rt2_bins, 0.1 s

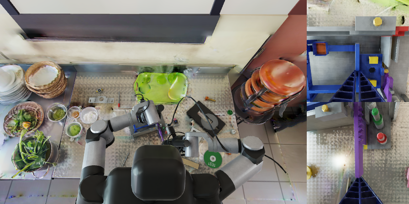R 262 -92 45, 24 43 -87, 31 -88 -35, 0. L 421 18 49, 23 9 -97, 34 -94 -1, 7. Camera 44 -2 1171, 41 -2 -91, 0 -100 2

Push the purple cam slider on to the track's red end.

0 130 129 128 128 128 128 255 128 128 128 128 128 128 255
